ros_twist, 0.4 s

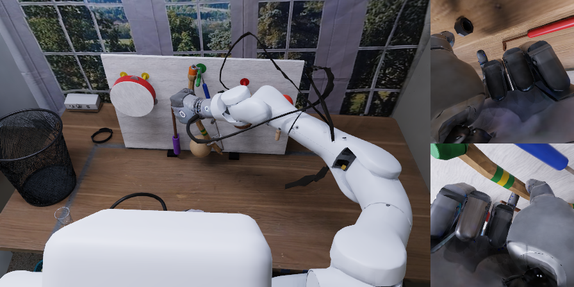R 694 34 290, 94 -9 -32, -8 -100 6, 15, tips -41 -157 224, -40 -180 224, -17 -149 123, 4 -150 118, 19 -160 112. L 352 -47 51, -1 -49 -87, 100 -8 3, 40, tips -72 135 225, -71 185 225, -34 144 125, -13 145 122, 3 152 114. Camera -144 -37 954, 71 0 -71, 0 -100 0

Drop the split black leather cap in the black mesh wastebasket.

right_twist: {linear: {x: -0.001, y: 0.000, z: -0.020}, angular: {x: 0.00, y: 0.00, z: 0.00}}
right_gripper: {position: 0.000}
right_thumb: {thumb_x: 0.000, thumb_y: 0.000, thumb_z: 0.000}
right_index: {index_x: 0.000, index_y: 0.000, index_z: 0.000}
right_middle: {middle_x: 0.000, middle_y: 0.000, middle_z: 0.000}
right_ring: {ring_x: 0.000, ring_y: 0.000, ring_z: 0.000}
right_little: {little_x: 0.000, little_y: 0.000, little_z: 0.000}
left_twist: {linear: {x: 0.000, y: 0.000, z: 0.000}, angular: {x: 0.00, y: 0.00, z: 0.00}}
left_gripper: {position: 0.042}
left_thumb: {thumb_x: 0.000, thumb_y: 0.000, thumb_z: 0.000}
left_index: {index_x: 0.000, index_y: 0.000, index_z: 0.000}
left_middle: {middle_x: 0.000, middle_y: 0.000, middle_z: 0.000}
left_ring: {ring_x: 0.000, ring_y: 0.000, ring_z: 0.000}
left_little: {little_x: 0.000, little_y: 0.000, little_z: 0.000}
